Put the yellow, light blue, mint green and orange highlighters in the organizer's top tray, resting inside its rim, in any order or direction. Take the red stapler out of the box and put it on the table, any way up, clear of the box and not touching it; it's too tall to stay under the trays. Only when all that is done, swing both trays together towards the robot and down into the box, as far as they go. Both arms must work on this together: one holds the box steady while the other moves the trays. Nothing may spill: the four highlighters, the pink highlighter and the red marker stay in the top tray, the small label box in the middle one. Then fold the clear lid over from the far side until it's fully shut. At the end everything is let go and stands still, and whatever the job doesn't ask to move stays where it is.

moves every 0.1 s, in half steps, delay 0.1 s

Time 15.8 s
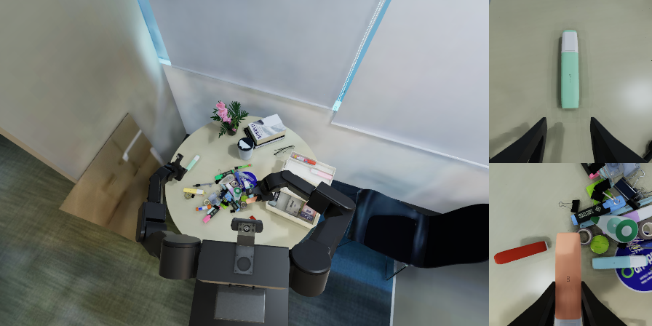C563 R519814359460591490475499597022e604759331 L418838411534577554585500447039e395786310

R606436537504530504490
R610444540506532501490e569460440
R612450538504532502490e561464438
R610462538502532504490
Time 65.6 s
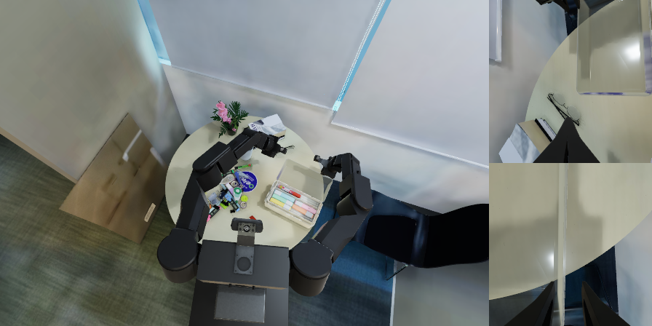C563 R608829401480596518546492589025e612745330 L549795415567573511460548422000e459740366

R490540503498502500500 L501508492
R494524503 L499506492
R490510503 L499506494
R488502505502500502495 L499506494
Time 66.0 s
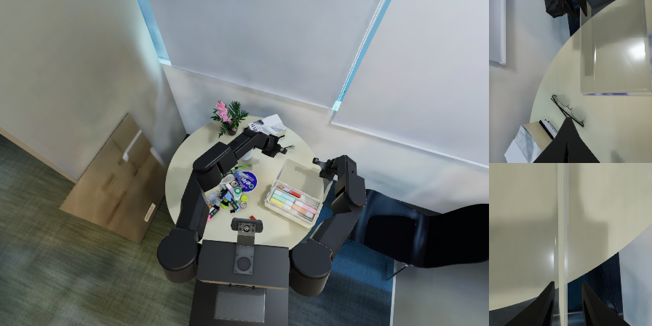C563 R608835401481597518548493588025e608747333 L549795415568572511460550423000e460740366

R487500507502498502495 L497508494
R486500503500498502490 L499506494
R489496507500498502490 L499506494
R485496509502498502491 L500506498
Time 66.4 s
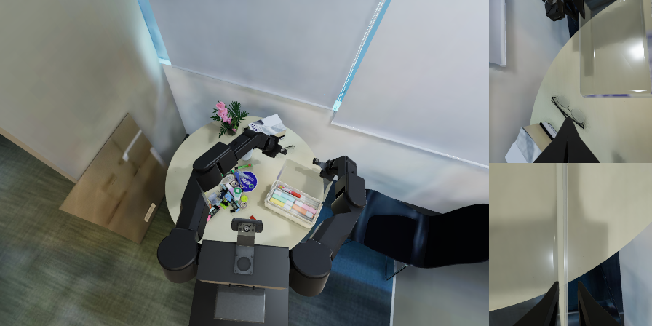C563 R608836401481596518548493587014e608748333 L550794414568572511459550424000e460740366

R489498507502498500494
R492496505502498502495
R498496504502500502495
R498496504
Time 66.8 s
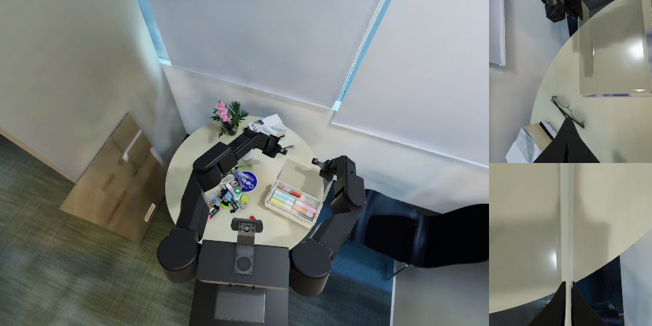C563 R607836401481597517547494588004e607748333 L550795414568573511459550424000e460740366

hold
R500490502506500497505
R500482502510500495500
R496468496520498494500
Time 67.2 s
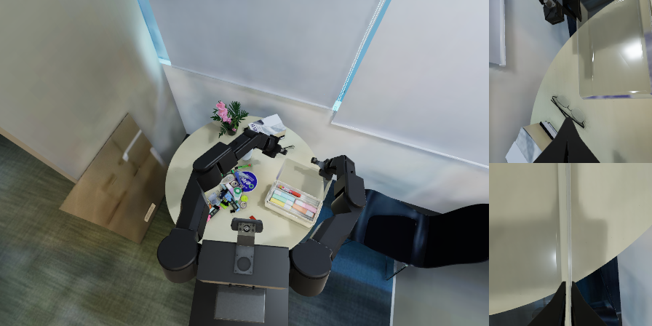C563 R606835403483597520547491588004e609748331 L550795414568572511459550424000e460740366

R499460490523498490500
R497446486529496487500
R490438483533496485500
R486434475535496483500
